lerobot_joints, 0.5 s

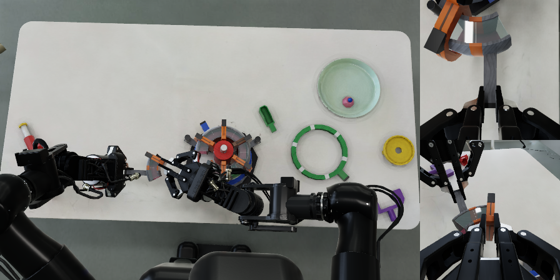R joints 64 -2 -6 88 -112 7 -24, 328 157 160, 40 78 -47, 91 -38 14, 13. L joints -102 45 61 -95 117 7 -19, 307 258 119, 12 -36 -92, -99 -1 -13, 15. Camera 140 29 1358, 21 1 -98, 5 -100 0
{"right_j1.pos": 64.4, "right_j2.pos": -2.2, "right_j3.pos": -6.4, "right_j4.pos": 88.3, "right_j5.pos": -112.0, "right_j6.pos": 6.6, "right_j7.pos": -24.0, "right_grip.pos": 15, "left_j1.pos": -102.4, "left_j2.pos": 44.9, "left_j3.pos": 60.9, "left_j4.pos": -95.4, "left_j5.pos": 117.3, "left_j6.pos": 7.2, "left_j7.pos": -18.6, "left_grip.pos": 17}

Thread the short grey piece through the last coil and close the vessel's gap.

{"right_j1.pos": 64.1, "right_j2.pos": -2.2, "right_j3.pos": -6.0, "right_j4.pos": 88.3, "right_j5.pos": -112.3, "right_j6.pos": 6.9, "right_j7.pos": -23.9, "right_grip.pos": 14, "left_j1.pos": -101.8, "left_j2.pos": 41.7, "left_j3.pos": 60.1, "left_j4.pos": -88.9, "left_j5.pos": 119.8, "left_j6.pos": 11.5, "left_j7.pos": -24.1, "left_grip.pos": 0}
